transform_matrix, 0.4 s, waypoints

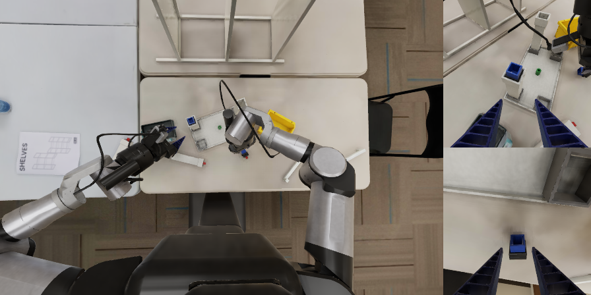R 307 -138 40, -23 -13 -96, 48 -88 0, 45. L 372 143 188, 54 -60 -60, -73 -68 2, 51. Camera 299 0 849, 2 -4 -100, 0 -100 4
right matrix: 0.848 0.477 -0.232 0.307 0.460 -0.879 -0.126 -0.138 -0.264 0.000 -0.965 0.040; gripper: 0.045
left matrix: 0.422 -0.730 0.537 0.372 -0.424 -0.683 -0.595 0.143 0.802 0.023 -0.597 0.188; gripper: 0.051

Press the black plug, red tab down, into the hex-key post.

right matrix: 0.847 0.478 -0.232 0.299 0.461 -0.879 -0.126 -0.141 -0.264 0.000 -0.964 0.017; gripper: 0.000
left matrix: 0.422 -0.730 0.537 0.372 -0.424 -0.683 -0.595 0.143 0.801 0.023 -0.598 0.189
